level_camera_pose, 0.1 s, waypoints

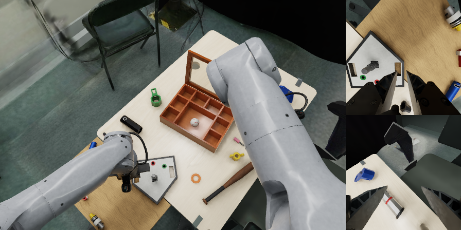R 439 811 390, 64 76 14, 9 11 -99, 75. L -147 844 212, 0 100 0, -99 0 -14, 20. Camera 902, 0 88 47, 100 0 0
R610703347564576514509511401075 L463711303500600500401500486020

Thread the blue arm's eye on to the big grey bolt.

R613703350566573518518508402075 L464711303500600500401500486021
